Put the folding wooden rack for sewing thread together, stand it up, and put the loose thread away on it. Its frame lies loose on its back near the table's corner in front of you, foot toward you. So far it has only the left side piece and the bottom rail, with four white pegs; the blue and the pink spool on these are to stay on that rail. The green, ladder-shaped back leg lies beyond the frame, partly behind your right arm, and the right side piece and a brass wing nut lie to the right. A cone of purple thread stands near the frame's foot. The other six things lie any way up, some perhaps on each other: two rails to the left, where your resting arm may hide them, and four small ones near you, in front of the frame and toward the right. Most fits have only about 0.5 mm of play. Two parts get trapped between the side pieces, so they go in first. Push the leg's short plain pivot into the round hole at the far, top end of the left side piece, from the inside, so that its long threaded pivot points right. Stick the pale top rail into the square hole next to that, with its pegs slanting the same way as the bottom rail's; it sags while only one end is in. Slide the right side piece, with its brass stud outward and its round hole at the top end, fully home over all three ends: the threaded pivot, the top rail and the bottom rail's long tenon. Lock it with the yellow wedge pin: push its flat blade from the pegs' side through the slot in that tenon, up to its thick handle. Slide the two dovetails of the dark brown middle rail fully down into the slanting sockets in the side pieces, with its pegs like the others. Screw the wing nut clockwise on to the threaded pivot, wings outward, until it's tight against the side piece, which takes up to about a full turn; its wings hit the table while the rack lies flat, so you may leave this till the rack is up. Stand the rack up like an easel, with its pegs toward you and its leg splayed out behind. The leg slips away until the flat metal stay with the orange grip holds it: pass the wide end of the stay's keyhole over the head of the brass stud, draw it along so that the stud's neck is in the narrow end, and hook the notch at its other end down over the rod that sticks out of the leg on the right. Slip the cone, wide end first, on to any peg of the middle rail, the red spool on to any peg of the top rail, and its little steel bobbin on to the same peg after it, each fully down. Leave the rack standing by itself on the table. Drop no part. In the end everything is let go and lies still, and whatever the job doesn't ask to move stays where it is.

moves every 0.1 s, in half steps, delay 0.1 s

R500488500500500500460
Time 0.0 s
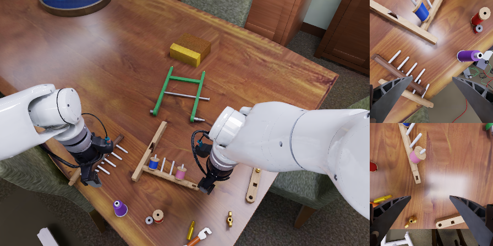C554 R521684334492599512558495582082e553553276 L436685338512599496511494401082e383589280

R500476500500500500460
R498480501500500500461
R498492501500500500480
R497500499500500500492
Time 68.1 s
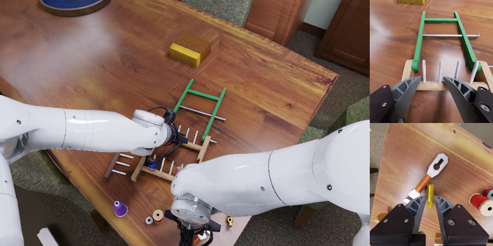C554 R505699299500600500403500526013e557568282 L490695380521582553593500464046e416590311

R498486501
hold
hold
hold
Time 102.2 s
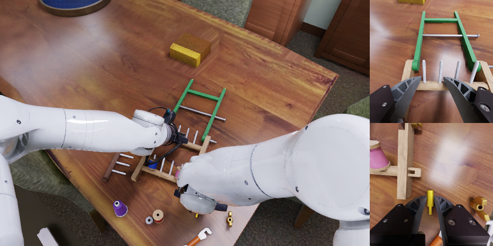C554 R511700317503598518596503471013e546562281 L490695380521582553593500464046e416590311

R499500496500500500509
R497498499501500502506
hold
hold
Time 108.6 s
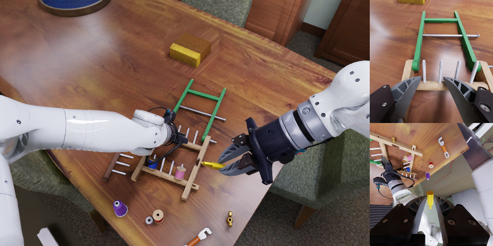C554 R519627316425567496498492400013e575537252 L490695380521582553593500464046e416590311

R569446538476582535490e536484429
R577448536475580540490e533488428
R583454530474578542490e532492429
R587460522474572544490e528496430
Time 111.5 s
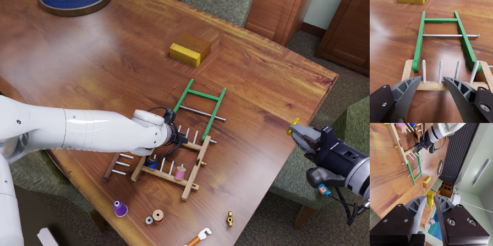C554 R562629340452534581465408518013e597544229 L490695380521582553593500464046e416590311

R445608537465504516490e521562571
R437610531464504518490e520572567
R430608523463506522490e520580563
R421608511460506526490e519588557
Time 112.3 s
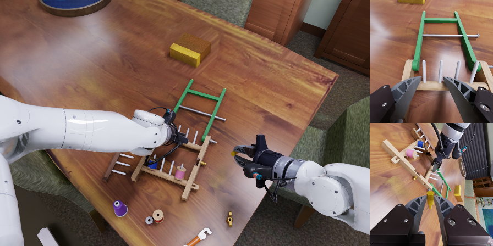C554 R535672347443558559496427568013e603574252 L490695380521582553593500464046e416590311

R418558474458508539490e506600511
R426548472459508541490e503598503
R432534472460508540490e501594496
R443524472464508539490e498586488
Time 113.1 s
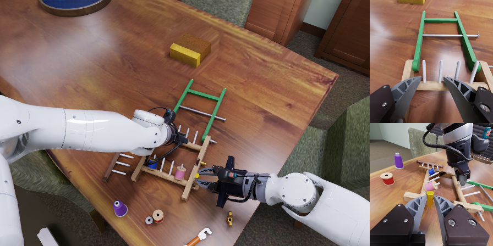C554 R509686335418546535530481593013e603609251 L490695380521582553593500464046e416590311

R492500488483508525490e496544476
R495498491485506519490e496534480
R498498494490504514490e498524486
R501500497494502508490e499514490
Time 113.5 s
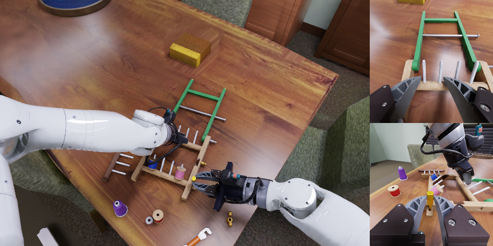C554 R506685332413536534535497593013e603617247 L490695380521582553593500464046e416590311

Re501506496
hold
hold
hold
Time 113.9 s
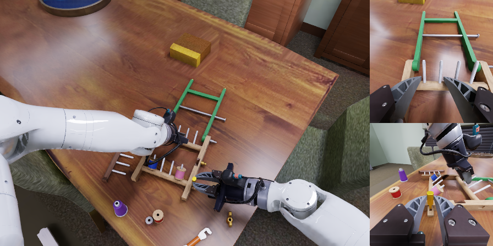C554 R507685332412534534536500593013e602619247 L490695380521582553593500464046e416590311

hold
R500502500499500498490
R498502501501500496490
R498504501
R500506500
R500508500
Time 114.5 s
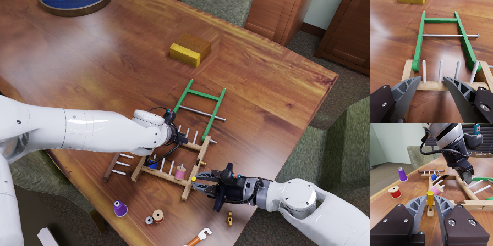C554 R506685332413535534536499593013e602618247 L490695380521582553593500464046e416590311

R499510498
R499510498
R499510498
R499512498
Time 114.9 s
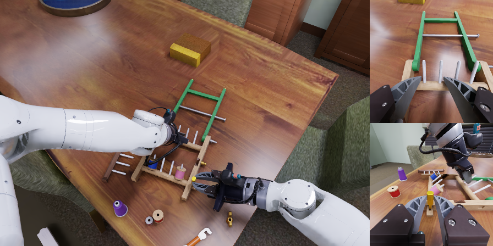C554 R506686332413535534536499593013e602619247 L490695380521582553593500464046e416590311

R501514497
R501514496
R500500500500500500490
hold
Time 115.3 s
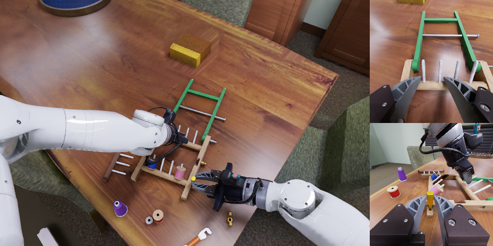C554 R506686332413535534536499593013e602619247 L490695380521582553593500464046e416590311

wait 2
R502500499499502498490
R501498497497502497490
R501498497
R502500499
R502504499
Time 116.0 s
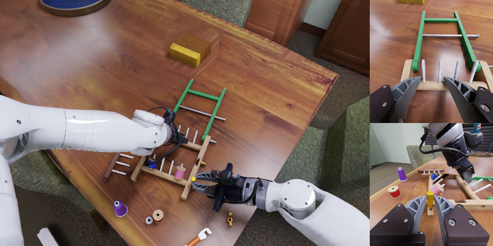C554 R506686332413536534537500593013e602619247 L490695380521582553593500464046e416590311

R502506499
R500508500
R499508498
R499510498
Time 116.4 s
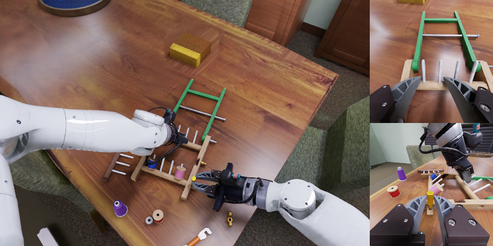C554 R506686332413536535537499593013e602619247 L490695380521582553593500464046e416590311

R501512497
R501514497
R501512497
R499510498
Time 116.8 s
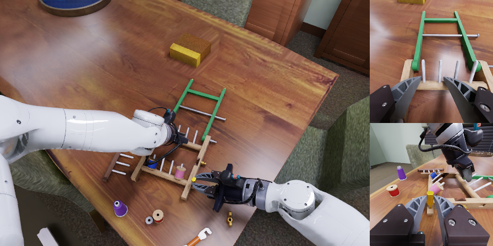C554 R506688332413536534537500593013e602619247 L490695380521582553593500464046e416590311

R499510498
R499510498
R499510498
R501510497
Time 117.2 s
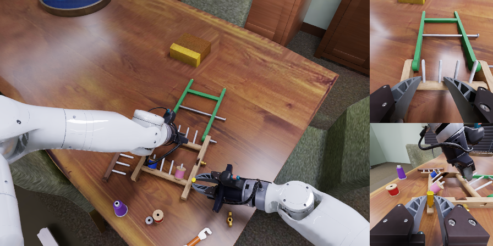C554 R506689332413536534537500593013e601620247 L490695380521582553593500464046e416590311

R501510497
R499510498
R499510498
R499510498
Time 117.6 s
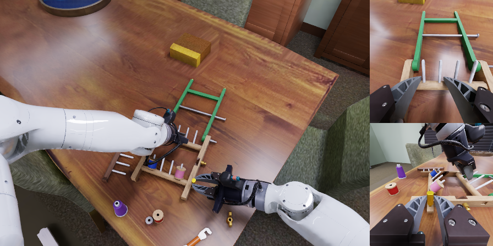C554 R506690332413536534537500593013e601620247 L490695380521582553593500464046e416590311

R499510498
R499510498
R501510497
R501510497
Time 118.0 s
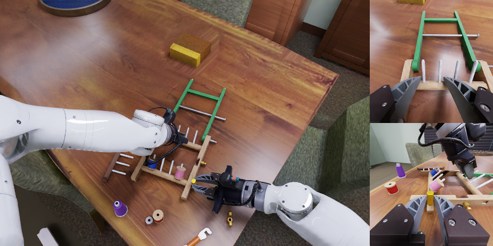C554 R506691332413536535537500593013e601621248 L490695380521582553593500464046e416590311

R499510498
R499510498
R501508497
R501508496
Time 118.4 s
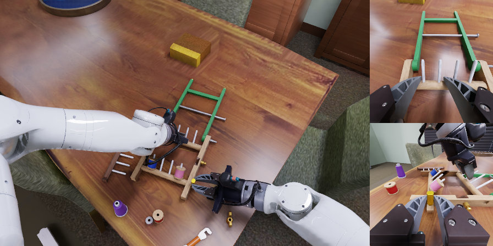C554 R506691333413535535537499593013e600621248 L490695380521582553593500464046e416590311

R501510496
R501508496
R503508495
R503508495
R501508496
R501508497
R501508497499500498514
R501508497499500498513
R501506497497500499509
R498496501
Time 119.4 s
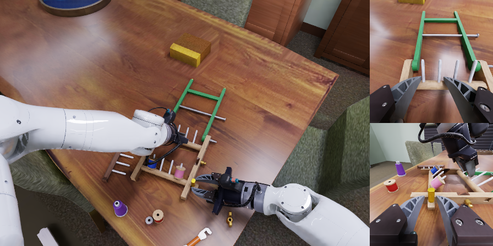C554 R506693332414537534537499593024e600621248 L490695380521582553593500464046e416590311

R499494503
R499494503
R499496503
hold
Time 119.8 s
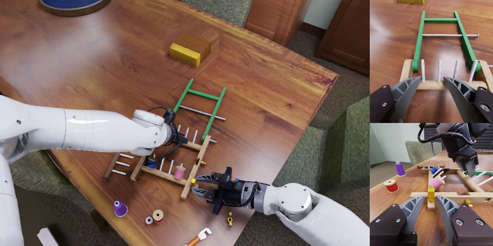C554 R507693332414537534537500593025e600621248 L490695380521582553593500464046e416590311

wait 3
L493478485
L488454470
L471448468494512508500
L456454468491524518500
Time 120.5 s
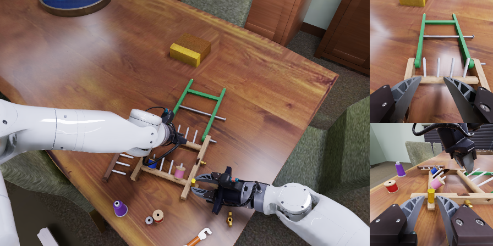C554 R506692332413537534537500593025e600621248 L488690376521583552592501461046e412587309

L450452474492528521500
L450454470490528522500
L472470486495514510500
L493488498
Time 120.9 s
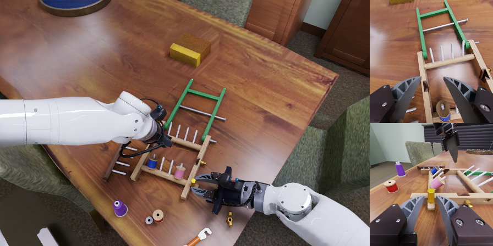C554 R506692332413537534537500593025e600621248 L479682370517589542583510445046e405581304

hold
hold
hold
L504500494501508504500e505494503
L513498483502526512500e515478506
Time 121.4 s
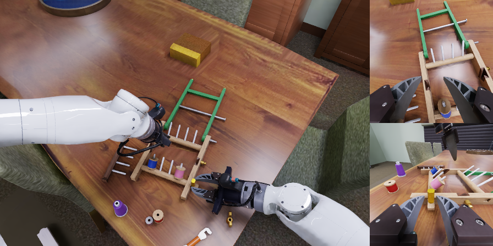C554 R506692332413537534537500593025e600621248 L478681369517589542582511444046e405580303

L514498466504544524500e526458508
L497498457504556537500e536438507
L464498453501560548500e540426502
L429490464501554554500e539422491
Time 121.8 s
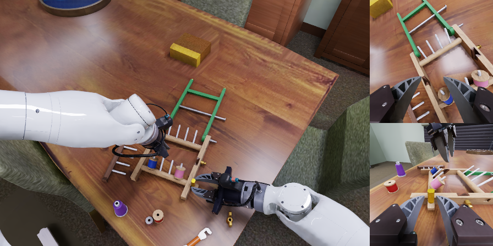C554 R506692332413537534537500593025e600621248 L478681362512592538555526421046e409571304

L408484475503542554500e535426484
L407480486502530546500e528438483
L434484492501516529500e517460486
L470490499500506513500e506482494
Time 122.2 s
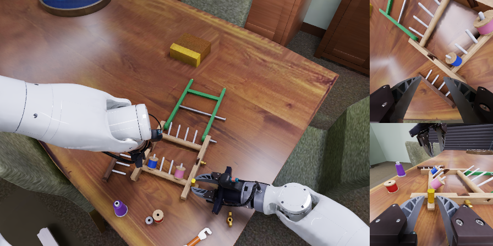C554 R506692332413537534537500593025e600621248 L461678358491592539520540410046e415559302

L493498498
hold
hold
hold
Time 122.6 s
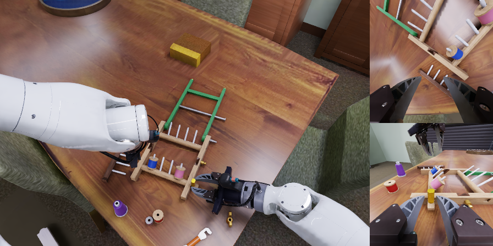C554 R506692332413537534537500593025e600621248 L459677357489592538517540410046e416557301

L498502501e505500503
L497514499496506506500e517498507
L494528494489512512500e535496516
L489540487482518516500e551496521
L482546483478522522500e564498523
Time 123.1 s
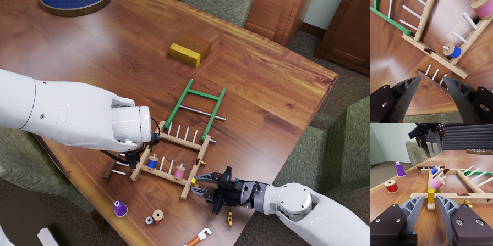C554 R506692332413537534537500593025e600621248 L459680357487593536512537408046e419556303

L473544481477524526500e573500525
L468540479476526529500e579504523
L462534479475526533500e578508521
L458524482477524533500e573514518
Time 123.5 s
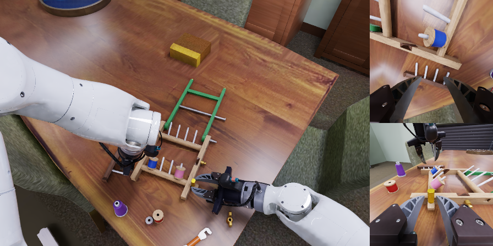C554 R506692332413537534537500593025e600621248 L453689352473594521488518402046e435556307

L462516485480520530500e565514513
L467506490485514524500e551512509
L482504495490510516500e531508505
L494502500496504506500e513506502
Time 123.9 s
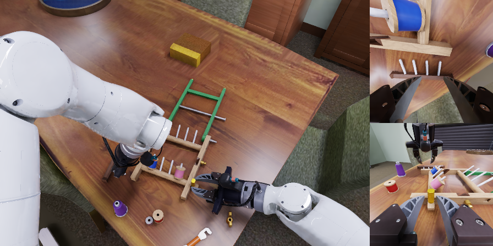C554 R506692332413537534537500593025e600621248 L446692349458590513473502404046e446558310

hold
hold
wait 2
L492520502498500494500e485510505
L475554508496500480500e451528512
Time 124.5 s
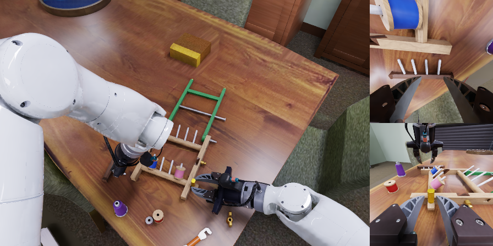C554 R506692332413537534537500593025e600621248 L446693349458590512472500404046e447559310

L465562509495498478500e443534512
L473534500497496490500e466520507
L494510502
L501502504
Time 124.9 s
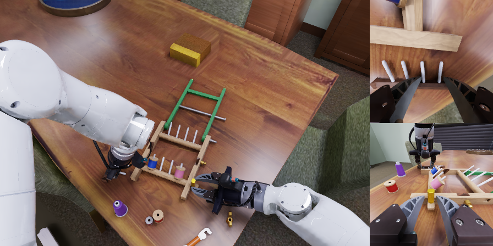C554 R506692332413537534537500593025e600621248 L441701349467594509473500404046e440563312

L501500504
L503500503
L503500503
hold
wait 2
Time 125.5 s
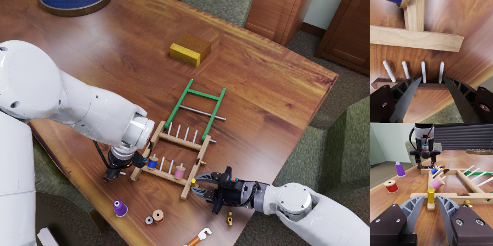C554 R506692332413537534537500593025e600621248 L442701350467594509473500404046e440564312

hold
L500500500500500500460
L500500500500500500460
L500500500500500500464
L500500500500500500464
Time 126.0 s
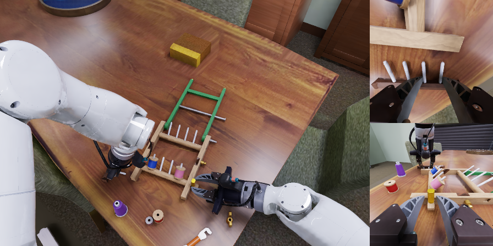C554 R506692332413537534537500593025e600621248 L442701350467594510473500404036e440563312

L500500500500500500464
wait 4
L500476500
L500450500
L532436508504486492490
L566438516508472485490
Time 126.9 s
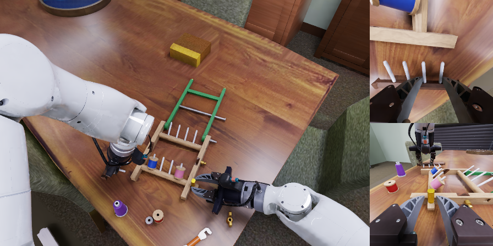C554 R506692332413537534537500593025e600621248 L442697350467594510472500404036e439560310

L587438522508468480490
L588436524510468480490
L588436524510468480490
L588436526510468480490
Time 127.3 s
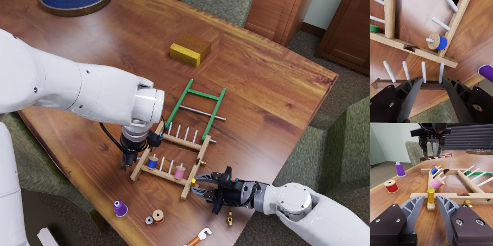C554 R506692332413536534537500593025e600621248 L459683354478597509498509400036e437555307

L586436527510468480490e521474487
L588434526510468480490e530470484
L583434530512468484490
L585434527511468482490
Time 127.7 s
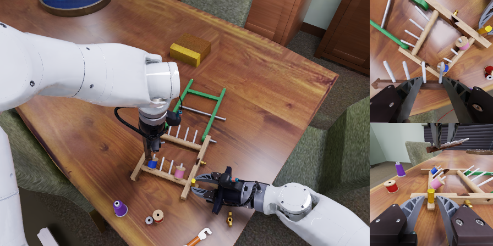C554 R506692332413536534537500593025e600621248 L476670358489599511524514404036e440550304

L588436524511470482490e537474484
L588436524511470482490e553466476
L548460518508482491490
L509486510
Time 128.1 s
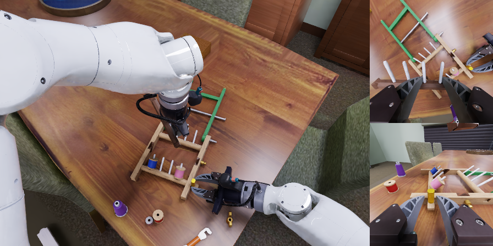C554 R506692332413536534537500593025e600621248 L493659362499599516546515412036e446546302

L496498501
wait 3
L504504501499500498490e499504503
L518518503502500493490e494512508
L537538503503500484490e487524519
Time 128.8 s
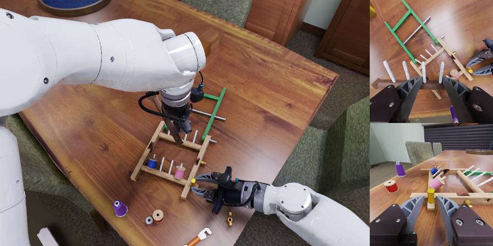C554 R506692332413536534537500593025e600621248 L494658364499598518547516413036e447546302

L552554498503498478490e479534526
L558560496504492473490e474544530
L560562497505484471490e470552531
L552562500507476470490e466558532
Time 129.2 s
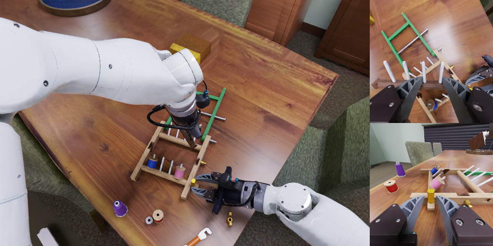C554 R506692332413536534537500593025e600621248 L505668366515596523554512417036e443553307

L537558498506468473490e463562529
L516556497503460476490e461562523
L495552497500456481490e462560519
L475550493498454488490e463558514
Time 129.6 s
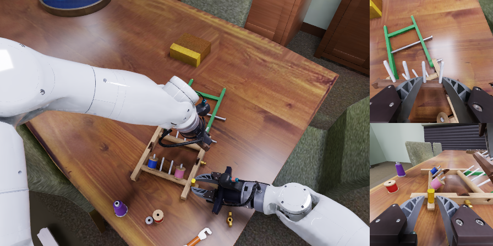C554 R506692332413536534537500593025e600621248 L511677368524591533572506431036e437564311

L463546489498456492490e465552509
L461540483496462495490e470542505
L465532482495470497490e478530503
L478520484496482499490e485518501
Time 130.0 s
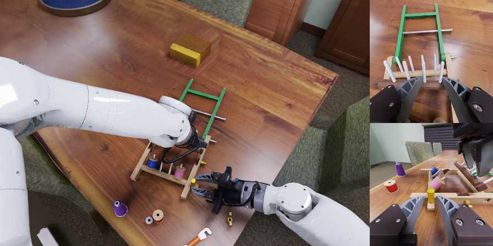C554 R506692332413536534537500593025e600621248 L503686367518590540590501457036e430574314

L493508492497494499490e494508500
L501502496
L503500497
L503500497
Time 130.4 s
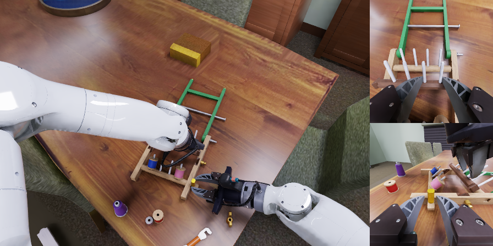C554 R506692332413536534537500593025e600621248 L500688366515591540593500464036e428576314

L503500497
L503500497
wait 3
L501500497
L501498496500502500490
hold
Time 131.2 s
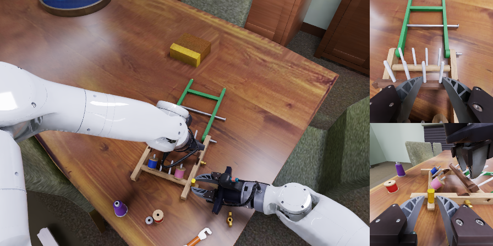C554 R506692332413536534537500593025e600621248 L500688365516591540593500464036e428576314

L499502498
L499504496
L498506494
L496508493
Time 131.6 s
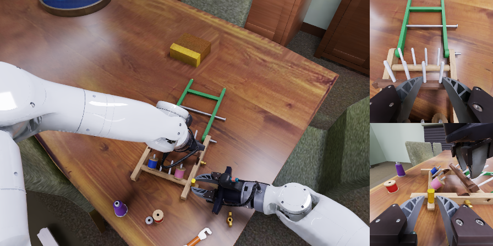C554 R506692332413536534537500593025e600621248 L501688365516590540593500463036e428576314

L494508494
L496508495
L496508495
L496508495
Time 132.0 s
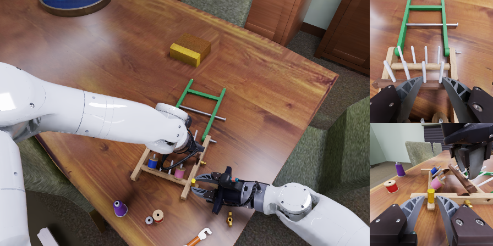C554 R506692332413536534537500593025e600621248 L500689364516590540593500463036e428576314

L496508493
L496508493
L496508493
L496508495
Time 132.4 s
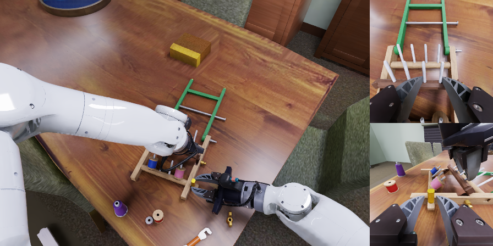C554 R506692332413536534537500593025e600621248 L500690363516590540593500463036e428577314

L496508495
L496508495
L496508493
L495510491
